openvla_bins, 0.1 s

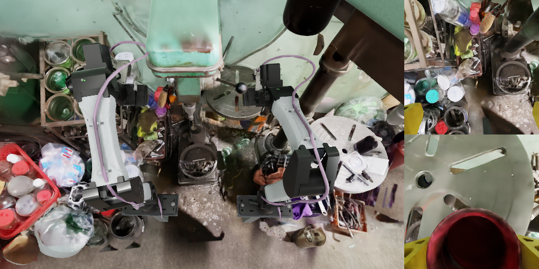R 213 -146 885, -2 -16 99, 100 -7 1, 64. L -241 -121 717, -2 -6 100, 100 2 2, 94. Camera 1288, 1 -46 -89

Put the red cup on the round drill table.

128 129 130 128 128 128 154 128 128 128 128 128 128 255
